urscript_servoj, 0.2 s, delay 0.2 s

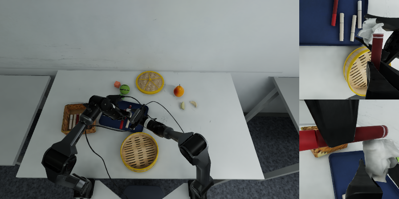R joints 38 111 -58 -25 -37 7, 372 81 159, 55 80 -25, 84 -52 17, 43. L joints -23 92 -85 -14 71 -13, 311 105 219, 15 -33 -93, -16 -94 30, 13. Camera -103 -31 1045, 54 -1 -84, 1 -100 2
servoj([0.6654, 1.9436, -1.0189, -0.4434, -0.6511, 0.1174]) # right
rq_move(145) # right
servoj([-0.4045, 1.6026, -1.4764, -0.2467, 1.2402, -0.2295]) # left
rq_move(222) # left

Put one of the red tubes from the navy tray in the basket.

servoj([0.7050, 1.8959, -1.0012, -0.3825, -0.6306, 0.0837]) # right
rq_move(158) # right
servoj([-0.4047, 1.6009, -1.4764, -0.2491, 1.2402, -0.2295]) # left
rq_move(255) # left
